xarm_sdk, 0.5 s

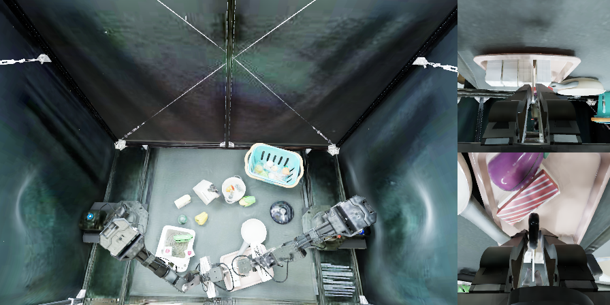R -166 -116 60, -11 38 -92, -95 -30 -1, 11. L -198 -8 54, 23 -76 -61, 95 30 -1, 4. Camera -206 -1 1244, 44 -1 -90, 2 -100 2
right.set_servo_cartesian([-165.5, -116.3, 59.9, -179.2, 23.2, -72.3])
right.set_gripper_position(149)
left.set_servo_cartesian([-197.7, -8.2, 54.5, -178.9, 52.5, 108.2])
left.set_gripper_position(56)

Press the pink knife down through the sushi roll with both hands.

right.set_servo_cartesian([-166.5, -116.2, 61.7, -179.2, 22.6, -72.2])
right.set_gripper_position(0)
left.set_servo_cartesian([-195.8, -28.2, 74.0, -186.4, 51.7, 101.8])
left.set_gripper_position(849)
